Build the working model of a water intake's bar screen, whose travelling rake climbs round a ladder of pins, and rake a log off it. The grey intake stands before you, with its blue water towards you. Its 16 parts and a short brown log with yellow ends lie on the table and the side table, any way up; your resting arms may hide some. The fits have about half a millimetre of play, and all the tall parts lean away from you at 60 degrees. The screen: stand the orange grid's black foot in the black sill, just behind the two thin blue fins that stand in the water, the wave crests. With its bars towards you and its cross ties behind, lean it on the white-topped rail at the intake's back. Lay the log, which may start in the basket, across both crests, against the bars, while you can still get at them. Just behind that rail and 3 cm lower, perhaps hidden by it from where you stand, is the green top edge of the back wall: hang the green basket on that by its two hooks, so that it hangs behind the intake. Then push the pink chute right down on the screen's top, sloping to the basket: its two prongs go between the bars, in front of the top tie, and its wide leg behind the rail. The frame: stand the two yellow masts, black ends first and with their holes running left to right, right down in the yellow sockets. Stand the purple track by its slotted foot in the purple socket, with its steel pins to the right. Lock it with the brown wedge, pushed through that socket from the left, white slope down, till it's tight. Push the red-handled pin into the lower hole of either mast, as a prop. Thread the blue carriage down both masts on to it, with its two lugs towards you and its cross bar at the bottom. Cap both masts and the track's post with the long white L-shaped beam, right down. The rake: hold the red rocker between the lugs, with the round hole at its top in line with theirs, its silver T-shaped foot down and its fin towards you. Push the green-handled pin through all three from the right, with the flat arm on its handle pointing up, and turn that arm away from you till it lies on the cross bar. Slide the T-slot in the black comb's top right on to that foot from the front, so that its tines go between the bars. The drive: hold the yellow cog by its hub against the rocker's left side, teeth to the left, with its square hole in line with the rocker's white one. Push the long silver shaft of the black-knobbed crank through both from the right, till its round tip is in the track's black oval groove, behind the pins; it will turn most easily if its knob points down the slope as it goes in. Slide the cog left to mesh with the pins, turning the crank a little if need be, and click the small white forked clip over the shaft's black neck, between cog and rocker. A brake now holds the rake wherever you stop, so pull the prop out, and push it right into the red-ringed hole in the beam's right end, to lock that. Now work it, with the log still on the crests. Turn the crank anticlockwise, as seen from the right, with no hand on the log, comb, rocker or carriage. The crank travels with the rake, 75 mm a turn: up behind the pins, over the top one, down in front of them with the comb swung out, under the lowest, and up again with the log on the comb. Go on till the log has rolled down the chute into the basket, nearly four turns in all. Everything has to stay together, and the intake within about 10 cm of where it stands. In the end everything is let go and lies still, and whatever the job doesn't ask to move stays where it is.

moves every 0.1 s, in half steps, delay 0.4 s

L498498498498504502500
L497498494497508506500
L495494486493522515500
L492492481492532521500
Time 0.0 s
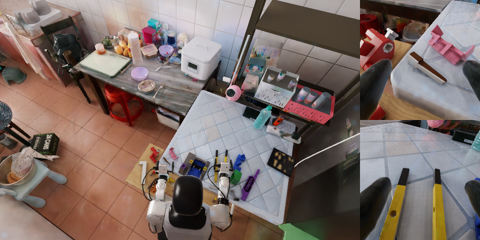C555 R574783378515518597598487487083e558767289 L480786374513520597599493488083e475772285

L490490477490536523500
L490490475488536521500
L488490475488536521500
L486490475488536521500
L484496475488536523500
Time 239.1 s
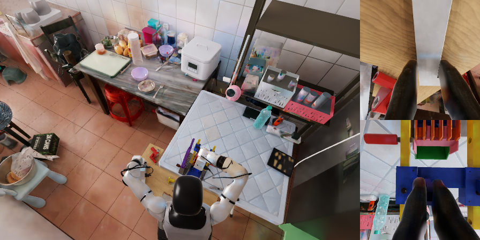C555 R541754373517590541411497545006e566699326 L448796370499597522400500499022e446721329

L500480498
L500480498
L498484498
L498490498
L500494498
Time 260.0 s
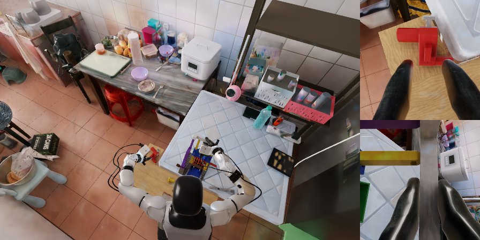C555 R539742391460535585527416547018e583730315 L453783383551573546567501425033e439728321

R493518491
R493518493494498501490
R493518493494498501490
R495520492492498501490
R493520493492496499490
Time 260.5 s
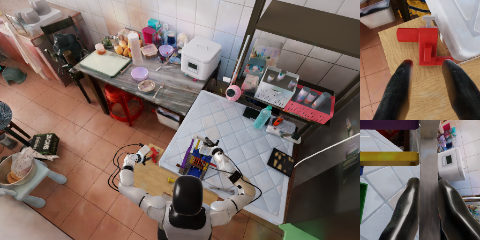C555 R539742391460533586527415545018e583730315 L453783383551573546567501425033e439728321

R493520493492496499490
R493518493494498499490
R495516494494498501490
R495514494494498501490
R495516494494498501490
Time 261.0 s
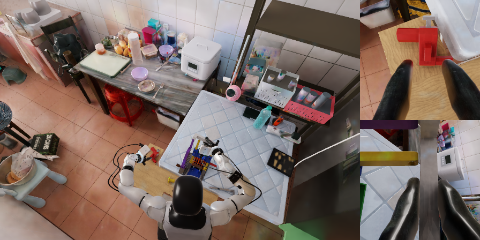C555 R540741391461532586527414544018e583730315 L453783383551573546567501425033e439728321

R495516494494498501490
R495514494494498501490
R495516494494498501490
R495516494494498501490
R495514494494498501490
R495514494494498501490
R495516494494498501490
R498506498496498500490
R502494502500500500490
R502492504
R505488508
R505488508
R503488506
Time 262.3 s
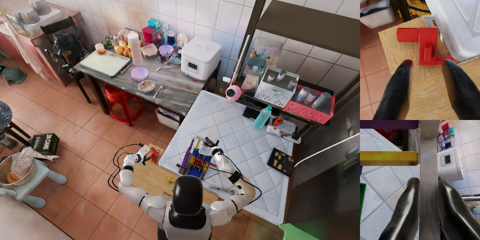C555 R540741391461532586527414544018e583730315 L453783383551573546567501425033e439728321

R502486504
R502486504
R502486504
R502486504
R502488504
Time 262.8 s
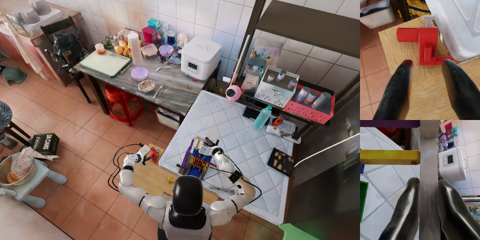C555 R540742391460534585526415546018e583730315 L453783383551573546567501425033e439728321

R504488504
R505488506
R502490504
R502492504
R500496502
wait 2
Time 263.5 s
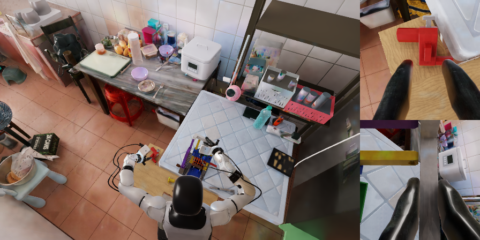C555 R540741391460534585526415546018e583730315 L453783383551573546567501425033e439728321

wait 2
L509514505496500500489
L515530511494502501489
L517534512496500502494
L511528513
L509520511
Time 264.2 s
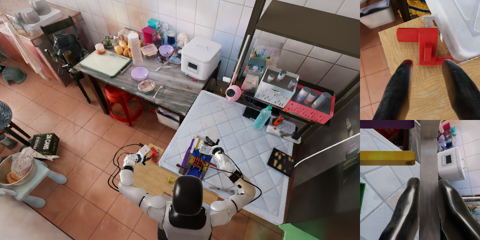C555 R540741392460533586527415545018e583730315 L454783383551573546567501425031e440728321

L509518511
L505512508
L505510506
L502506504
L502504502
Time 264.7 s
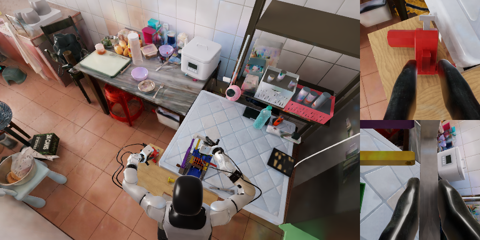C555 R540741392460533586527415545018e583730315 L457789386551574544566499425023e443732325

L502502502500502500477
L504502500500502500477
L502502500500502500490
L504502500498502500491
L502502500498500500491
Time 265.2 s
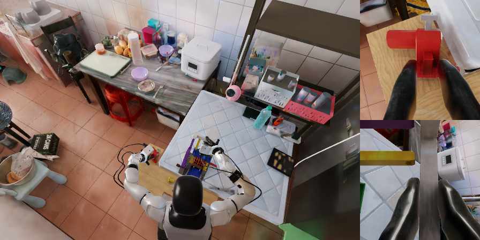C555 R540741392460533586527415545018e583730315 L458790387550574545567500425017e444734326

L502494500
L502484498
L502466498
L500448502
L502460504
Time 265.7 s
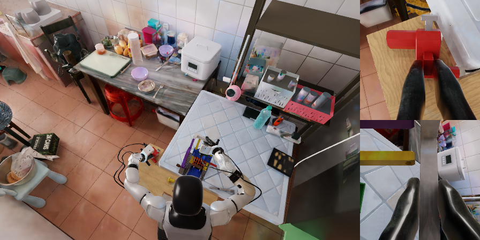C555 R540741392460533586527415545018e583730315 L458790387551574544566499425010e444733326

L504482502
L504494502
L502494504
L502492504
L500494504
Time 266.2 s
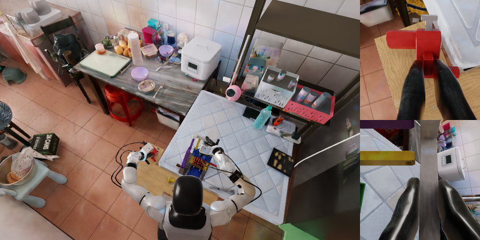C555 R540741392460533586527415545018e583730315 L457784386550575544566499425010e442729325

L500494504
L500496502
hold
hold
hold
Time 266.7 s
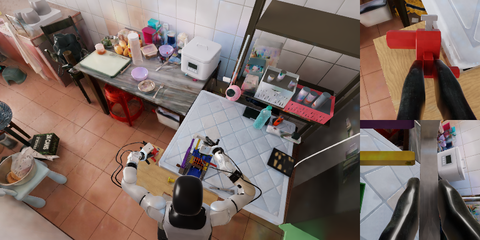C555 R540741392460533586527415545018e583730315 L458784386550575543566499425010e442729325

hold
L504496496502504502490
L507492491502508504490
L520480474505522510490
L528470459505534516490
L537468448506542520490
L543470444504544520491
L543474446504544520491
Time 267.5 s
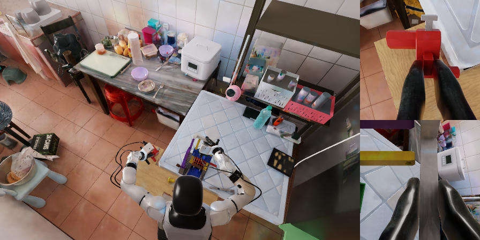C555 R540741392460533586527415545018e583730315 L458782386551574544565500424010e441728324

L543476448506544518490
L544482458507544515490
L545484466511546511491
L548484473513546509491
L548482477515546507491
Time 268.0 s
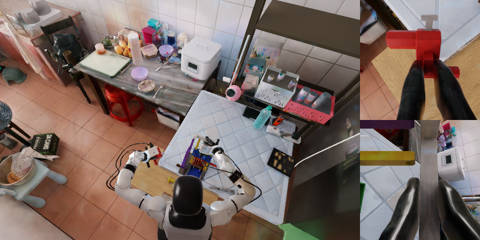C555 R540741392460533586527415545018e583730315 L466772377552579533538514408010e437720318

L548480479514546505491
L550482477514546505491
L550482477516546504491
L548482477517546506491
L544480482519544508491
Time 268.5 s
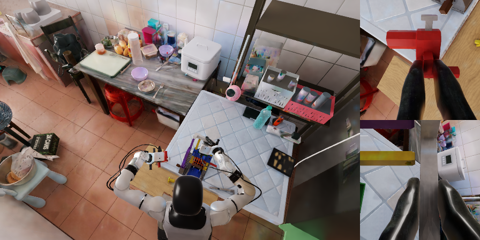C555 R540741392460533586527415545018e583730315 L475767371555580523504525403010e437718316

L541478484519544510491
L535480485521542512491
L531480485523540512491
L529480485523540512490
L531480485523540512490
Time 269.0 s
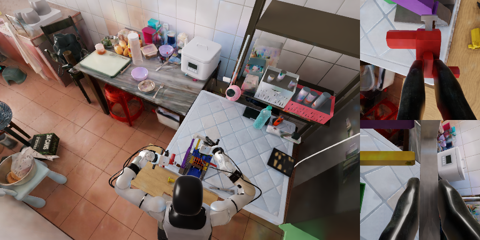C555 R540741392460533586527415545018e583730315 L485763367557581515471536411010e438718318

L531480485523540514490
L531480485523540514490
L529478489525538514490e509504513
L527480491527536513490e509506513
L526476496531534513490
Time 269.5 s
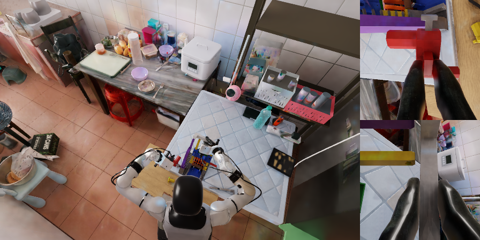C555 R540741392460533586527415545018e583730315 L491757365553584513444546432010e439716320

L526474498534532515490
L524476500534530517490
L522480500534528517490
L522480502534528517490
L520480502534528517490
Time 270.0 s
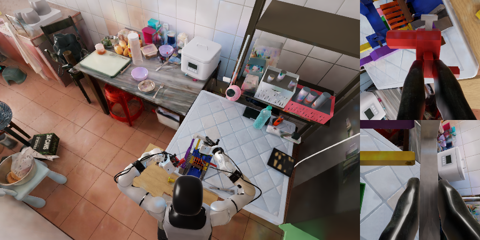C555 R540741392460533586527415545018e583730315 L497752363548586517423550460010e441716322

L522478502534528515490
L520480502534528515490
L524488500534528515490
L528494499536528515490
L532504495538526515490
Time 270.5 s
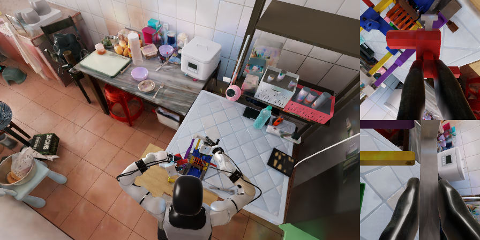C555 R540741392460533586527415545018e583730315 L502746362542586530412546492010e443714324

L533510493537526513490
L535512493537526513490
L533514493537526513490
L524510496525518508490
L520512496521514506490
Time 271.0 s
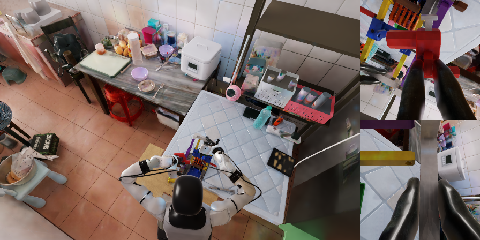C555 R540741392460533586527415545018e583730315 L506745361539581544408533521010e444713326

L522512496521514506490
L524512494521516506490
L514508499514510505490
L512508499513508505490
L514510497514510505490
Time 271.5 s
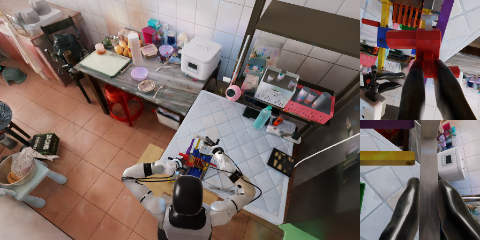C555 R540741392460533586527415545018e583730315 L511746360541573555410520540010e446714328

L518512494517512506490
L518510494517512506490
L514508497510508503490
L508506499504504502490e505516506
L504504500e502514504
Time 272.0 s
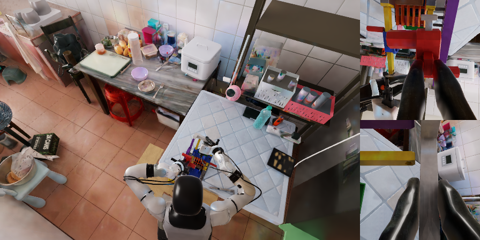C555 R540741392460533586527415545018e583730315 L515748359543567560415509551010e448716330

L504500500
L502498502
hold
hold
hold
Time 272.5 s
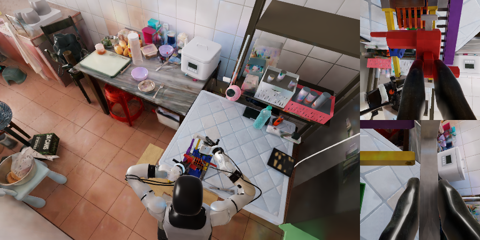C555 R540741392460533586527415545018e583730315 L517750358544565562417503556010e449718331

hold
hold
hold
R498500498496500498490
R496502496492502497490
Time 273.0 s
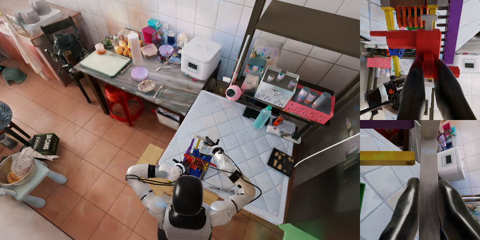C555 R540741392460533586527415545018e583730315 L517750358544565562417503556010e449718331

R498506496494502497490
R497510494
R498508496
R498506498
R500504498
hold
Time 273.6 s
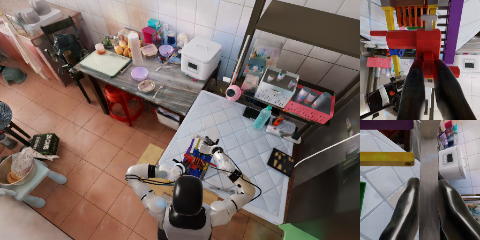C555 R540740392462535585526415546018e583729316 L517750358544565562417503556010e449718331

hold
hold
hold
hold
R502502502
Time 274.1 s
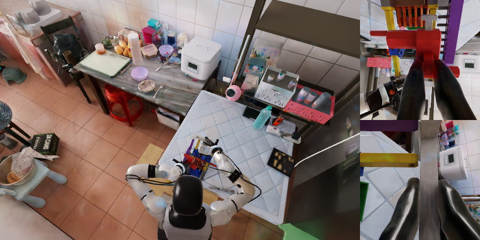C555 R539741391461536585526416547018e583729316 L517750358544565562417503556010e449718331

R500504500
R500506498
R498508498
R498508496
R496506496
R495508494
R498508496
R498510496
R498508496
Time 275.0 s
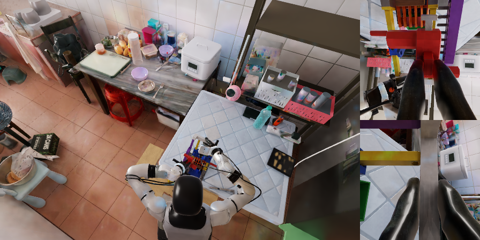C555 R539742391462536585526416547018e583730315 L517750358544565562417503556010e449718331

R498506496
R498506498
R498506498
R498506498
R498506498
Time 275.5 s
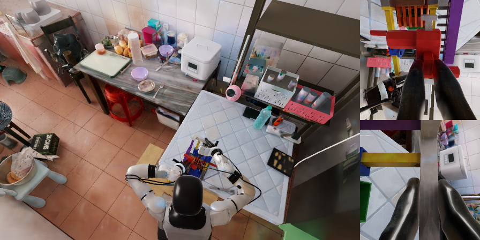C555 R539743390462535585527415546018e583730315 L517750358544565562417503556010e449718331

R498504500
hold
hold
hold
hold
hold
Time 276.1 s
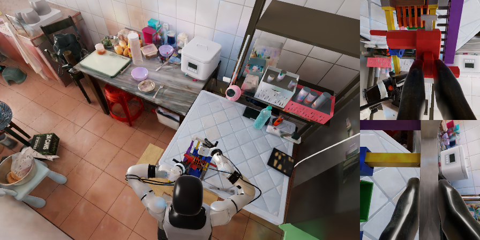C555 R539744390461536585526416547018e583730315 L517750358544565562417503556010e449718331

R500500498498500502514
R500502496496500502511
R498506496498500502508
R497508494
R495510492
R495510490
R495512492
